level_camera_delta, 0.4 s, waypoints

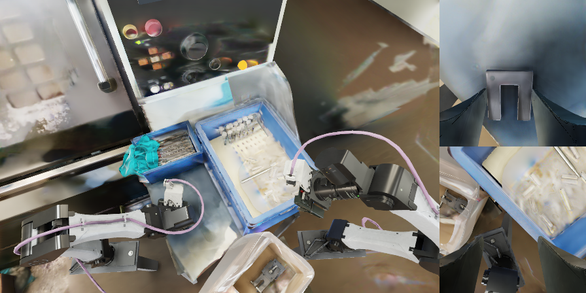R 227 695 202, -54 83 17, 29 0 96, 62. L -167 950 197, 6 87 49, 99 0 -12, 50. Camera 1068, 0 89 46, 100 0 0

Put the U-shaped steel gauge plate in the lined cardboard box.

R499501500500500500501 L515470505500500500458
